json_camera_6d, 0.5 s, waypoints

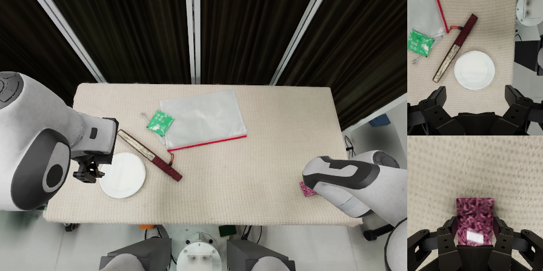R 438 190 836, -2 37 93, 28 89 -35, 51. L -261 55 572, -2 33 94, -4 94 -33, 85. Camera 874, 1 -36 -93
{"right": {"position": [0.438, 0.190, 0.836], "rotation": [0.959, -0.255, 0.121, 0.281, 0.893, -0.352], "gripper": 0.051}, "left": {"position": [-0.261, 0.055, 0.572], "rotation": [0.999, 0.047, 0.006, -0.042, 0.942, -0.333], "gripper": 0.085}}

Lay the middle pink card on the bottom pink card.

{"right": {"position": [0.433, 0.191, 0.837], "rotation": [0.964, -0.244, 0.104, 0.265, 0.900, -0.345], "gripper": 0.051}, "left": {"position": [-0.261, 0.055, 0.572], "rotation": [0.999, 0.047, 0.006, -0.042, 0.942, -0.333], "gripper": 0.085}}
